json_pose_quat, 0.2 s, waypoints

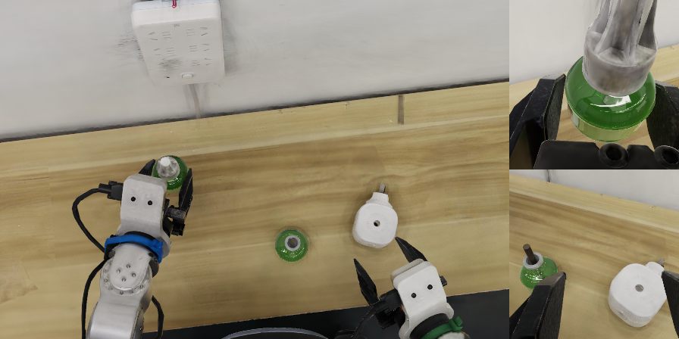R 198 -146 129, 82 35 -44, 40 -92 1, 53. L 325 106 113, 85 -26 -46, -30 -95 -1, 43. Camera 105 13 1043, 23 -1 -97, -6 -100 0
{"right": {"position": [0.198, -0.146, 0.129], "rotation": [0.104, -0.831, -0.174, -0.518], "gripper": 0.053}, "left": {"position": [0.325, 0.106, 0.113], "rotation": [0.074, 0.845, -0.135, 0.512], "gripper": 0.043}}

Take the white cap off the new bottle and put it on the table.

{"right": {"position": [0.203, -0.118, 0.173], "rotation": [0.134, -0.819, -0.216, -0.515], "gripper": 0.052}, "left": {"position": [0.301, 0.073, 0.150], "rotation": [0.126, 0.827, -0.213, 0.505], "gripper": 0.000}}
